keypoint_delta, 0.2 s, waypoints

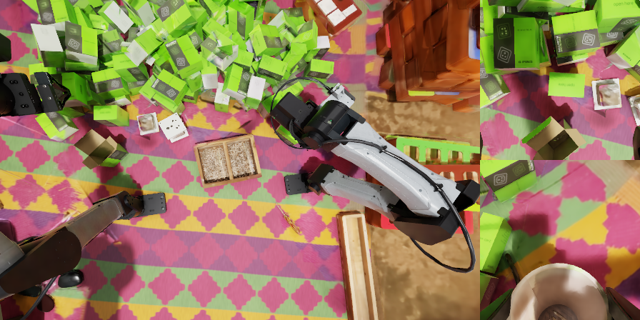R 264 551 181, 45 75 49, 76 -3 -65, 56. L -384 428 172, -6 90 42, 99 0 14, 98. Camera 720, 7 99 9, 100 -7 0

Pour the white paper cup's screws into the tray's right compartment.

R482497486494523469488514478
